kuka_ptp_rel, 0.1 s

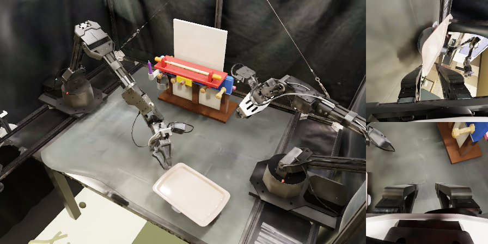R joints -18 -55 51 0 58 -1, 64 -266 214, 18 55 -82, 96 -28 2, 29. L joints -6 31 11 -112 27 27, -167 -112 84, -52 -72 -45, -10 -48 87, 31. Camera -682 -461 855, 64 36 -68, 49 -87 0

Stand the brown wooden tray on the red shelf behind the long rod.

R: GRIP(29.4)
L: PTP_REL {A1 -0.14, A2 0.40, A3 -0.49, A4 -0.01, A5 -0.13, A6 -0.12}
L: GRIP(32.0)
